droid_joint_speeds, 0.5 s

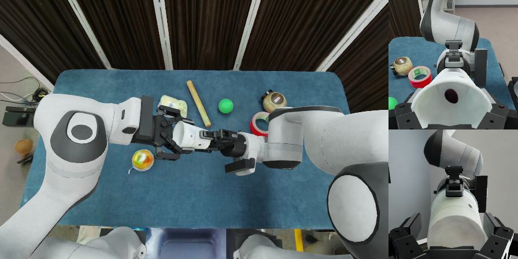R joints -17 13 14 -154 89 62 61, 323 0 328, -7 86 50, 5 -50 87, 75. L joints -10 -39 0 -162 -70 117 69, 326 15 340, 7 -87 -50, -100 -8 0, 66. Camera 141 -8 871, 36 2 -93, 6 -100 0

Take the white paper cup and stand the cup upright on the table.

[0.00, 0.01, 0.00, 0.01, -0.01, 0.00, 0.00, 0.00, 0.00, 0.00, 0.00, 0.00, 0.00, 0.00, 0.00, 0.23]
